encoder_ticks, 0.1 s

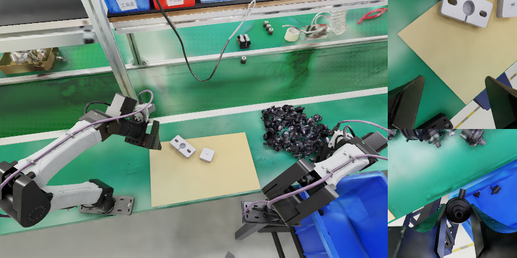R joints -58 65 49 -54 -18 -38, 141 -477 115, 43 -11 -90, -29 -96 -2, 32. L joints -25 65 50 -44 17 -11, 203 152 140, 32 -48 -82, -39 -85 35, 86. Camera -182 -41 840, 55 4 -83, 5 -100 -1
1389,2790,2602,1436,1848,1616,32,1760,2785,2618,1547,2241,1924,86

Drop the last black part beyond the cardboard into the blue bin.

1278,2839,2670,1359,1818,1504,12,1760,2785,2618,1547,2241,1924,87
